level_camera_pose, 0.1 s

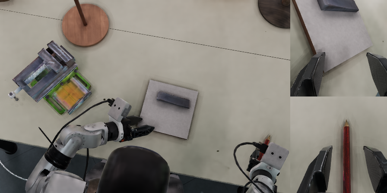R 324 1064 149, 34 69 64, 88 0 -47, 41. L -1 1079 239, 79 53 29, 60 -59 -54, 55. Camera 1117, 0 96 28, 100 0 0
R581766287534569564588500453041 L500770310579553529560441446055

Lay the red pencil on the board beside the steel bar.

R581768287534569563588499453042 L499772308578557527562441448056
